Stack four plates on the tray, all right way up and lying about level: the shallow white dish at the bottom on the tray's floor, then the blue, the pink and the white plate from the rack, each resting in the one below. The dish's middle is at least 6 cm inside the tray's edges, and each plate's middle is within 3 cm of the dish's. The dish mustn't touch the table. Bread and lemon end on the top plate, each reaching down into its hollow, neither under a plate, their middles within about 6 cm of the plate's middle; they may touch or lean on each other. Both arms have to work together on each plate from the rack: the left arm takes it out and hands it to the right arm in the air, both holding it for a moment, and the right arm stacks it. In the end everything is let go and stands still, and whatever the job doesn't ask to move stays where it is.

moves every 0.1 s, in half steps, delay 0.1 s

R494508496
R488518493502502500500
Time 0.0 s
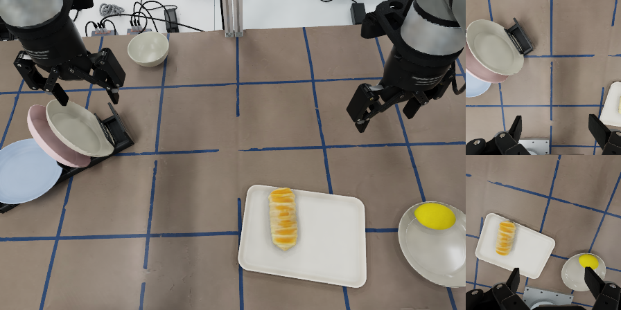C565 R563618318504599489596499527088 L433611327498599489600502502089

R469544482502506500500
R452566472504512502500
R432596458506516502500
R415620448508520502500
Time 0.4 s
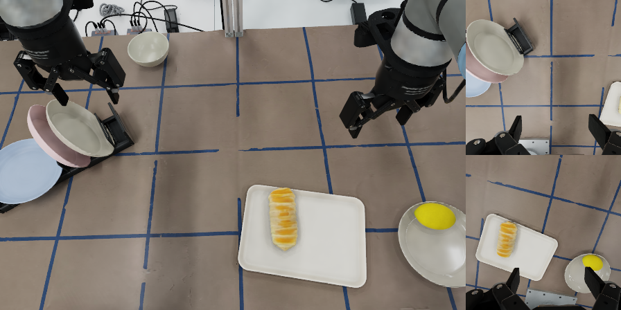C565 R560623316503599490597499525088 L433611327498599489600502502089

R403638439508522502500
R396650435510524501500
R392656432510524501500
R390658430510526501500
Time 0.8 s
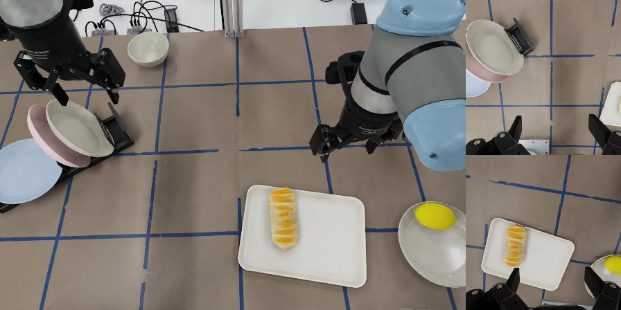C565 R549638310502600493599499516088 L433611327498599489600502502089

R392658432510524501500
R394660431508524504500
R405656439508522502500
R417654444506520502500
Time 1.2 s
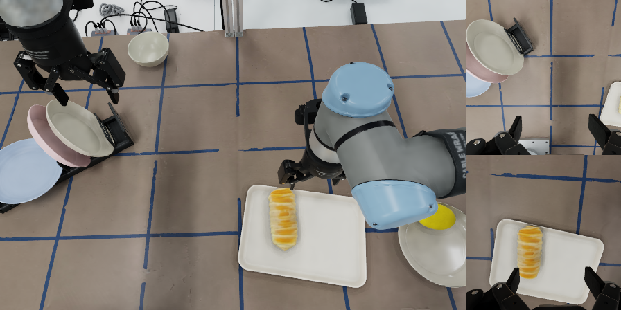C565 R536657302501600497600499506088 L433611327498599489600502502089

R436640455504516502500
R452626466504512502500
R469598478502508502500
R481574485
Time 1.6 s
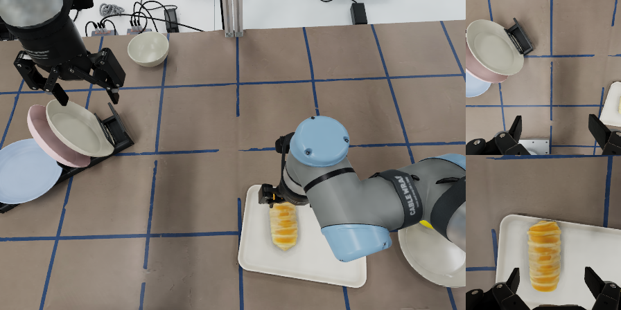C565 R527674297500600500600500498088 L433611327498599489600502502089

R489548491
R494530494
R498516496
R498508498
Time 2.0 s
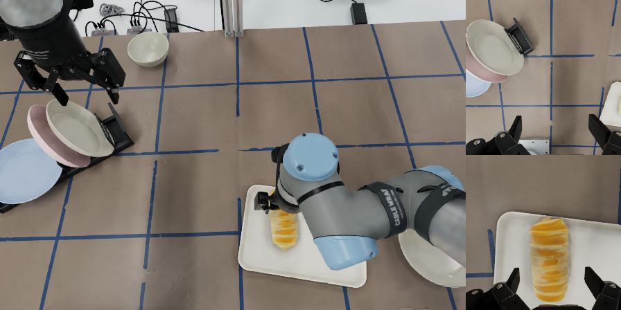C565 R526681295500600500600500497088 L433611327498599489600502502089

R500504498
R500504498
hold
hold
hold
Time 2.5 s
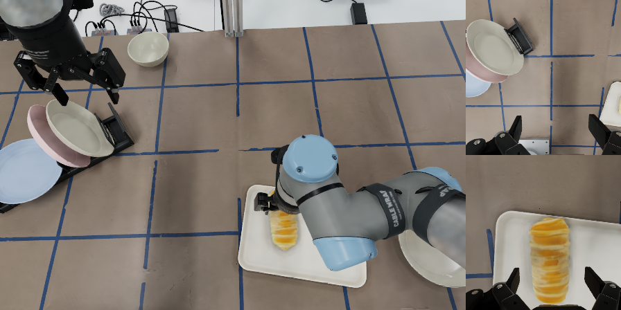C565 R526682295500600500600500497088 L433611327498599489600502502089

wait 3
R500502500
R500506498
R500514496
R500520494
R500524494
R500528494
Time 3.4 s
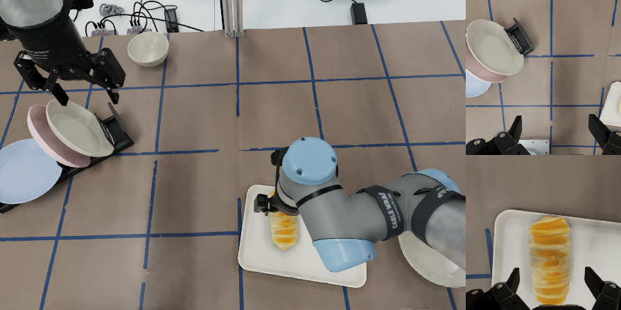C565 R526683295500600500600500497088 L433611327498599489600502502089

R502530494
R502532496500502500500
R502532496
R500528498
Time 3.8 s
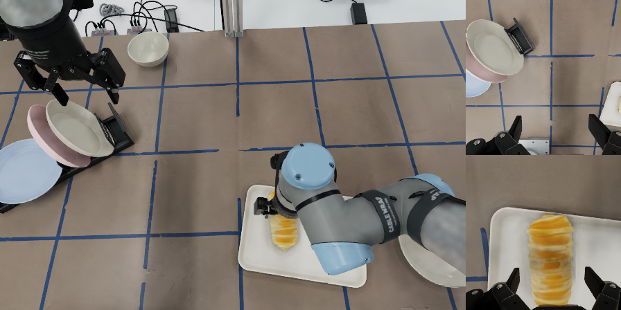C565 R526687294500600500600500497088 L433611327498599489600502502089

R500528498
R500528498
R500530500
R500532500
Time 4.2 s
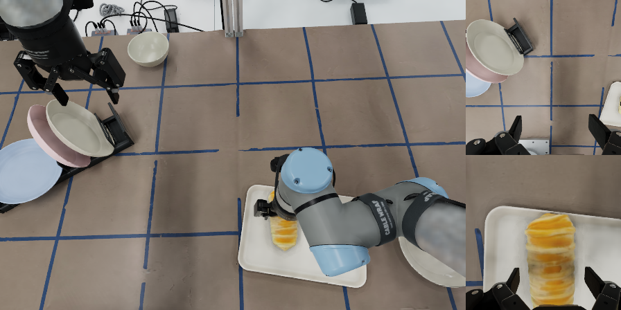C565 R526690294500600500600500496088 L433611327498599489600502502089

R500526500
R500520500500500500460
R500516500500500500460
R500508500500500500460
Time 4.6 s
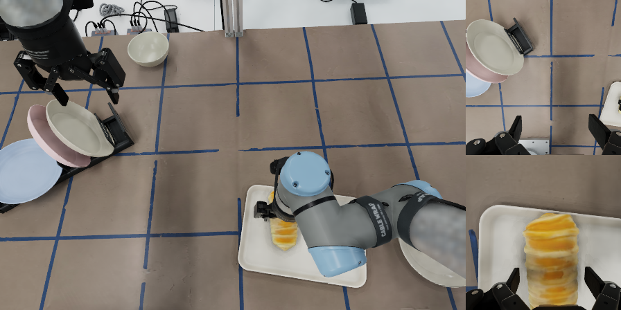C565 R526694294500600500600500496088 L433611327498599489600502502089

R500504500
R500500500500500500460
R500500500500500500460
R500500500500500500460
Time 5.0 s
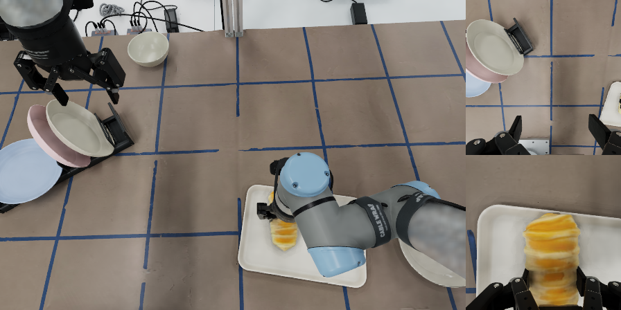C565 R526694294500600500600500496060 L433611327498599489600502502089

R500500500500500500460
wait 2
R500490500
R500478500
R504452504
R504426508
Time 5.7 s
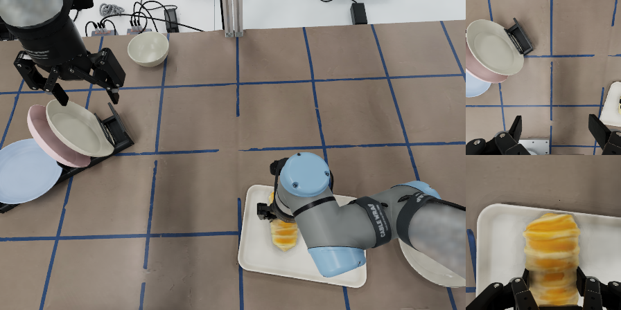C565 R526693293500600500600500496060 L433611327498599489600502502089

R517406525500498500490
R528394539500496500490
R547400564500492500490
R564412583502490500490
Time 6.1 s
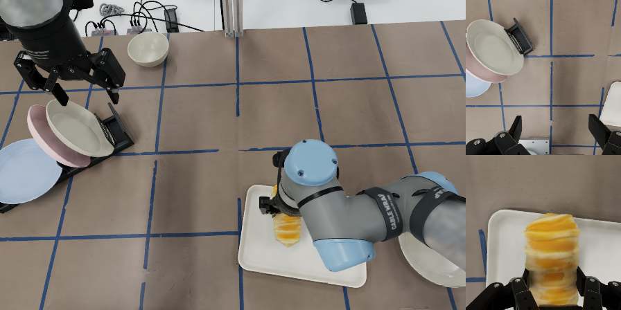C565 R528683296500600499600500497060 L433611327498599489600502502089

R586434610502486500490
R601456629502484500490
R614472644502482500490
R622486654500480500490
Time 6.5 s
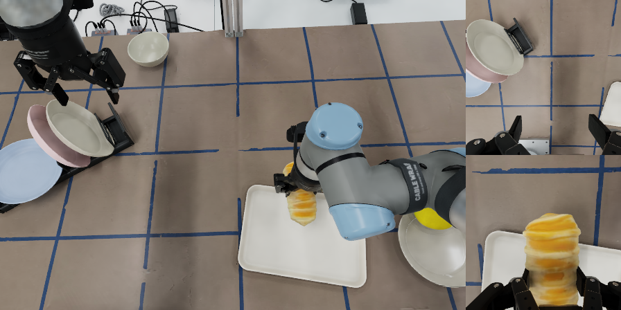C565 R536676307500600500600500502060 L433611327498599489600502502089

R620504650500480500490
R616516644500480500490
R601540625500484500490
R588560608500486500490
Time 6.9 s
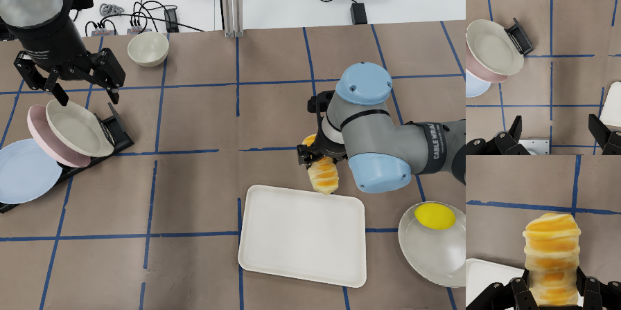C565 R550676325500600500599500510060 L433611327498599489600502502089

R566582583500490500490
R549598561500492500490
R530594540
R519586525
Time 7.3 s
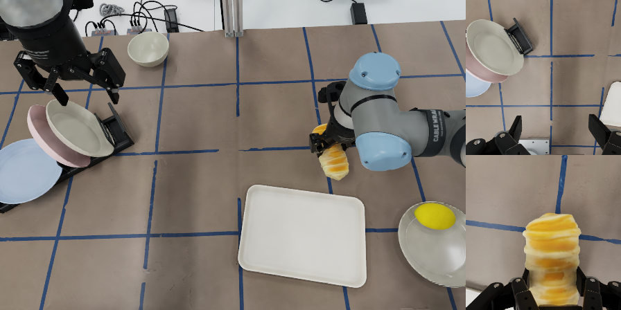C565 R559686336500600499599500515060 L433611327498599489600502502089

R511564513
R506546506
R504528502
R502514502
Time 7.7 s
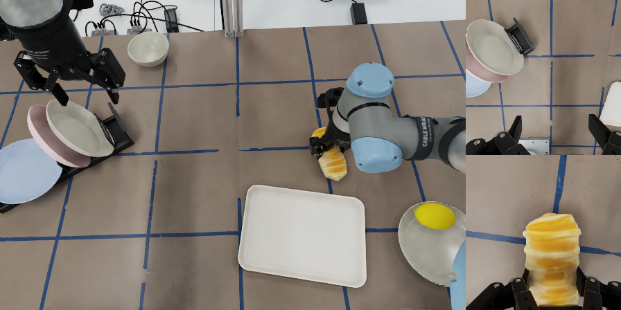C565 R560693338500600500599500516060 L433611327498599489600502502089

R502508500
hold
hold
hold
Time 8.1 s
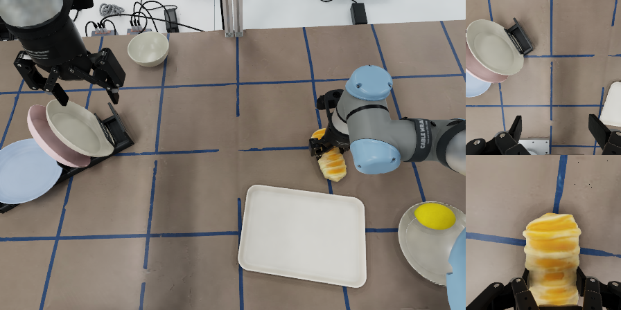C565 R560695338500600500599500516060 L433611327498599489600502502089

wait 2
R500498500
hold
R498492500500500500514
R498488500
R500460500502500500528
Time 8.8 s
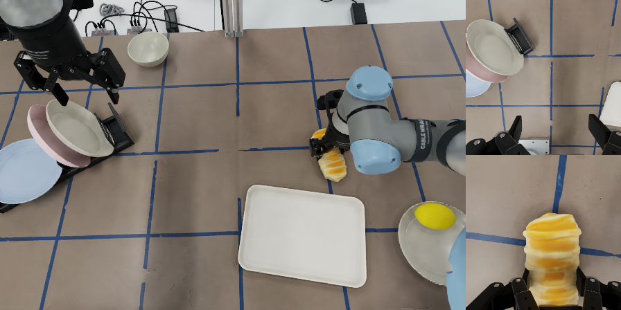C565 R561695338500600499599500516060 L433611327498599489600502502089

R502430500502498500528
R516400491504490498524
R527378481504482496514
R552378459506468494500
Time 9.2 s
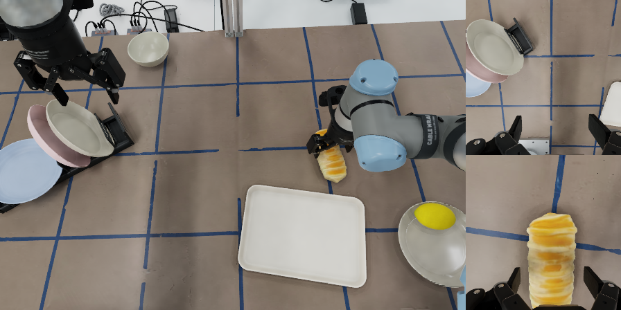C565 R561688337500600500598500517087 L433611327498599489600502502089

R571386442508454492500
R598410419511438489500
R619434400513424487500
R636454385515412485500
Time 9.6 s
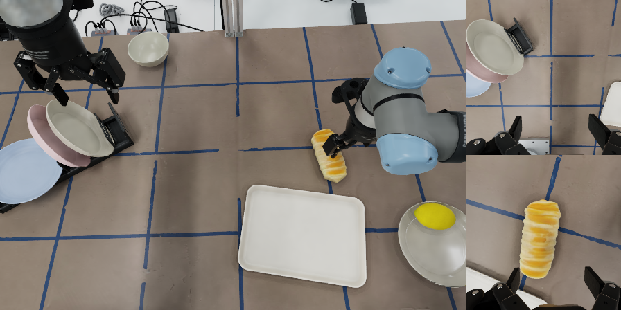C565 R569675331503600503594497534088 L433611327498599489600502502089

R648470374517404483500
R655478368517400483500
R657484366519398481500
R655488366519398481500
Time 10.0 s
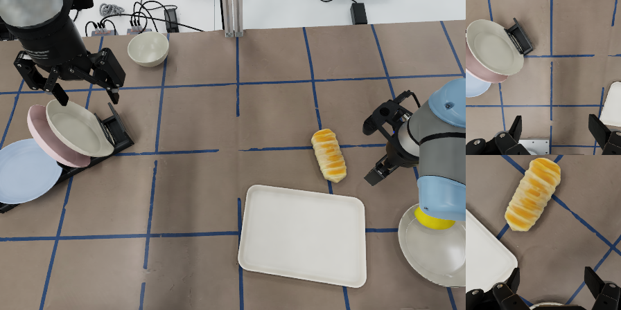C565 R589670314506599513570487570088 L433611327498599489600502502089

R653490368519398481500
R638506379517408483500
R626520389515416485500
R600538413511432487500
